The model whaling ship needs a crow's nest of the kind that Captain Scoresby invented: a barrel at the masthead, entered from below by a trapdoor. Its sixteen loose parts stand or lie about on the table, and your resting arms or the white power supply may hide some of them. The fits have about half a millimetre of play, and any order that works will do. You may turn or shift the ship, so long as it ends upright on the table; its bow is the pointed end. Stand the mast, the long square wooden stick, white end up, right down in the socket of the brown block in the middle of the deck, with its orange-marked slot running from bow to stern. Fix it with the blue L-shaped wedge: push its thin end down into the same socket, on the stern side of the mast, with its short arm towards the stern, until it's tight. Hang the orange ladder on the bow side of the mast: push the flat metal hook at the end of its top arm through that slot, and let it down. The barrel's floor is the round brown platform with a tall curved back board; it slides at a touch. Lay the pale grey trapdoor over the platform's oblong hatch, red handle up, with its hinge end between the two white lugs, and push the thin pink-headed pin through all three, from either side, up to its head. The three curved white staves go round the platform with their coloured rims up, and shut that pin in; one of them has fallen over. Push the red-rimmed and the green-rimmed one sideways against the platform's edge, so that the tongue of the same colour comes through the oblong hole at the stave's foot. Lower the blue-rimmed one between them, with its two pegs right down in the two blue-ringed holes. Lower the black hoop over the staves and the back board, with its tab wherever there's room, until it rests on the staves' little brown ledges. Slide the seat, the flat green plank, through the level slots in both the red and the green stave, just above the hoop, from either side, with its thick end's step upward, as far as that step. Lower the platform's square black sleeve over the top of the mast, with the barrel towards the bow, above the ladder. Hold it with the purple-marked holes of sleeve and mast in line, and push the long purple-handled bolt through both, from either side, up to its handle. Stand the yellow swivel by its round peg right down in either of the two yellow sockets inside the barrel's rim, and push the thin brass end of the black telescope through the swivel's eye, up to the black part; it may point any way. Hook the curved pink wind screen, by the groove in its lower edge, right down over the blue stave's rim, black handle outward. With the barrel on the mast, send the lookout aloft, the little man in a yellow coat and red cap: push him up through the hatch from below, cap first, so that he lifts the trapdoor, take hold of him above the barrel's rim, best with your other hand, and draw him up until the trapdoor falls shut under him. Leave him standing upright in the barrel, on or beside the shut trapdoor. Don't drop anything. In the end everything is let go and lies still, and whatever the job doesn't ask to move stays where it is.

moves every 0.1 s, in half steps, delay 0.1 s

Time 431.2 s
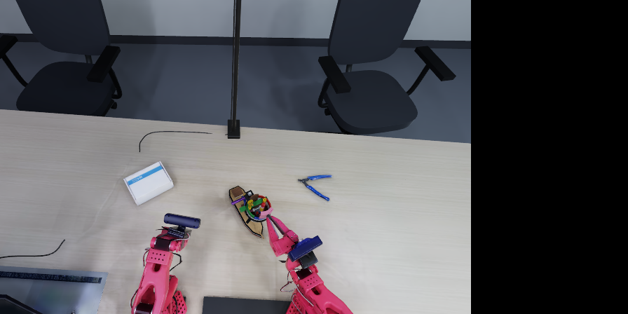C556 R528680326454491589411496454005 L463699320505588547598504481018

R502508502
R500510502498500498496
R498510500
R500508500497500496496
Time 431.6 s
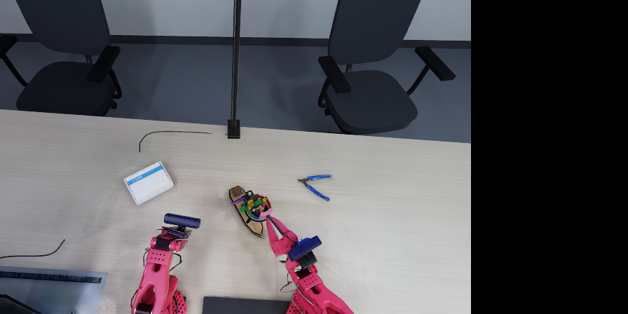C556 R528681327454493589411497454005 L463699320505588547598504481018

R500512500
R500512500495500497496
R500518500493500495496
R502514500493500495496
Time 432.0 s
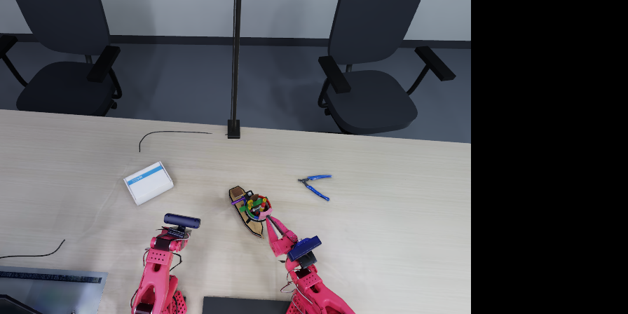C556 R528681327454492589411497454005 L463699320505588547598504481018

R502514498493500495496
R502514498495500495496
R500510500
R500506500
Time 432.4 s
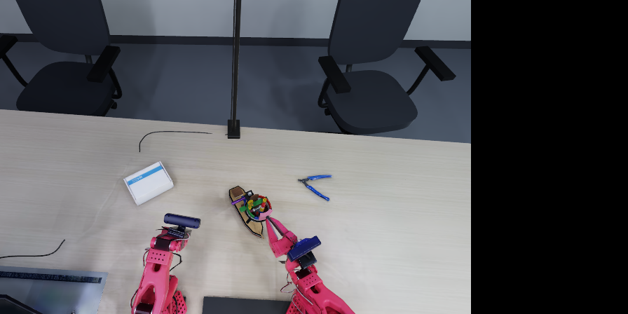C556 R528682327454494589411497454005 L463699320505588547598504481018

R502508500
R500506500
R500504500
R500504500
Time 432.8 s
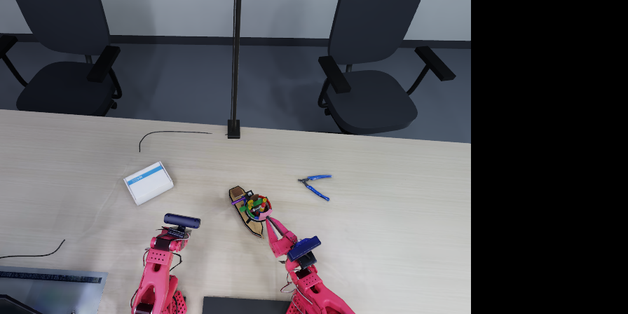C556 R528682326454494589411498454005 L463699320505588547598504481018

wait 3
R500498500
R500492500500500502496
R502494498500500500496
R502496498498500498496
R502496498496500501496
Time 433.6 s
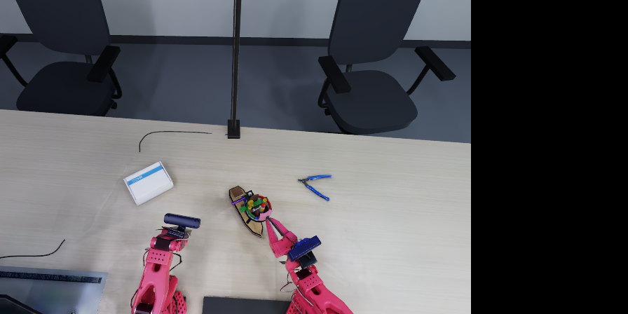C556 R528682326454497589411498454005 L463699320505588547598504481018

R500500500500500500496
R500500500500500500496
hold
hold
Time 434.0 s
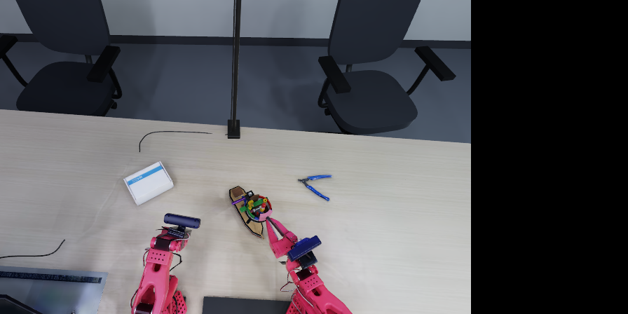C556 R528682326454498589411498454005 L463699320505588547598504481018

hold
hold
R502498502501502504496
R503496504503502506496
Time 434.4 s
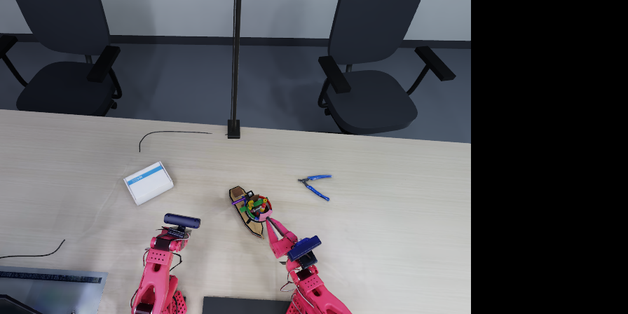C556 R528682326454498589411498454005 L463699320505588547598504481018

R503494504505502505496
R501492504505502507496
R500494502503500506496
R500496502
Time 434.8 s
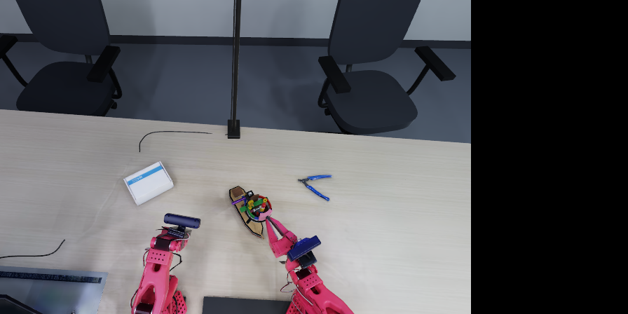C556 R528682326454495589411497454005 L463699320505588547598504481018

R500494502
R502494502
R502494502
R500494502
R500494502
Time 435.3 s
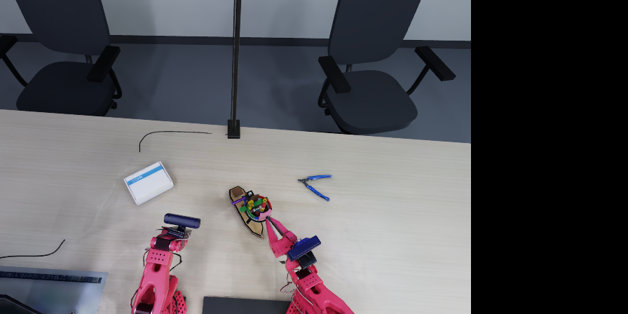C556 R528682326454495589411497454005 L463699320505588547598504481018

R502496500
hold
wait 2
R500500500502500500514
R500498500502500500509
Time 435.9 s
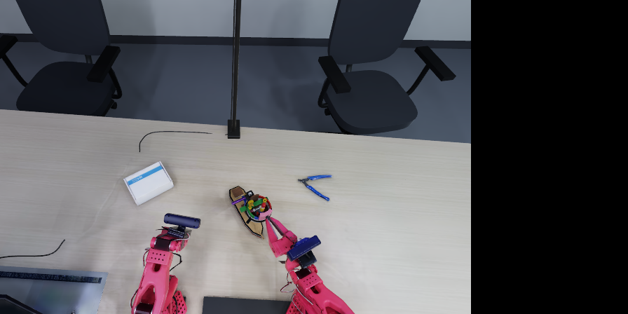C556 R528682327454496589411496454007 L463699320505588547598504481018

R500498500502500500506
hold
hold
hold
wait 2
